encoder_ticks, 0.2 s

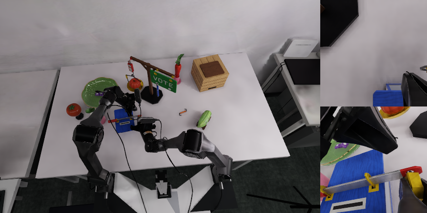R joints 69 123 -66 72 -49 -12, 311 109 78, 87 32 -38, 14 -90 -42, 13. L joints -12 106 -81 -21 61 78, 366 132 108, 6 -34 -94, -99 -12 -2, 0. Camera -148 1 1034, 49 -1 -87, -7 -100 -3
2837,3444,1298,2870,1489,1910,13,1907,3251,1128,1807,2741,2934,0

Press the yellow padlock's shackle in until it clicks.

2837,3444,1298,2870,1489,1910,27,1907,3251,1128,1807,2741,2934,0
